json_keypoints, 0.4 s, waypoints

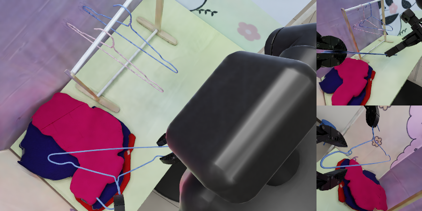R 116 73 230, 48 84 -25, 58 -52 -63, 62. L 138 246 356, 62 -52 -59, -26 57 -78, 4. Camera 127 76 1012, 11 -16 -98, -82 -58 0
{"right": {"points": [58.2, -28.2, 260.2, 92.1, 93.9, 255.4, 139.4, 51.3, 204.0]}, "left": {"points": [64.2, 308.8, 426.7, 135.1, 252.7, 346.8, 141.3, 239.1, 365.5]}}

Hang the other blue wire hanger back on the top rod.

{"right": {"points": [58.0, -28.8, 259.7, 109.5, 77.2, 235.4, 121.1, 66.8, 222.8]}, "left": {"points": [64.6, 309.2, 426.8, 136.3, 252.3, 348.5, 141.5, 240.9, 364.1]}}
